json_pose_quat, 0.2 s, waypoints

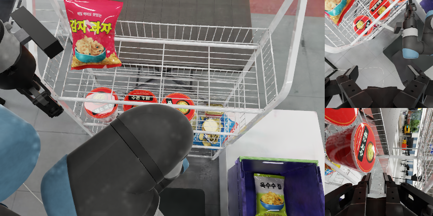R 394 -3 -68, 69 -63 -35, 26 -24 94, 22. L 328 260 312, 1 0 -100, -66 -75 0, 85. Camera 149 7 756, 36 3 -93, 7 -100 0
{"right": {"position": [0.394, -0.003, -0.068], "rotation": [0.521, 0.753, 0.330, 0.229], "gripper": 0.022}, "left": {"position": [0.328, 0.260, 0.312], "rotation": [0.001, -0.936, 0.351, -0.002], "gripper": 0.085}}

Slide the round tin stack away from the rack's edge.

{"right": {"position": [0.359, -0.076, 0.032], "rotation": [0.462, 0.837, 0.257, 0.141]}, "left": {"rotation": [0.001, -0.936, 0.351, 0.001]}}
